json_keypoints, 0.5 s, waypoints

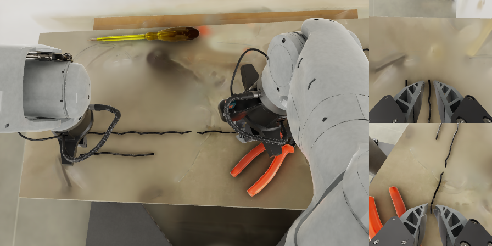R 348 -114 15, -15 46 -88, 95 31 0, 15. L 338 171 15, -1 20 -98, 100 2 0, 15. Camera 153 -197 867, 23 21 -95, 6 -98 -20
{"right": {"points": [366.2, -168.3, 120.3, 331.2, -119.2, 15.1, 364.6, -108.1, 15.0]}, "left": {"points": [339.4, 147.3, 133.0, 355.8, 171.7, 15.3, 321.1, 171.2, 15.5]}}

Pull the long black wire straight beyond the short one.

{"right": {"points": [365.8, -200.1, 183.5, 330.1, -150.5, 78.6, 365.3, -138.7, 78.7]}, "left": {"points": [341.0, 147.7, 197.8, 358.9, 172.5, 80.2, 321.7, 172.0, 80.4]}}
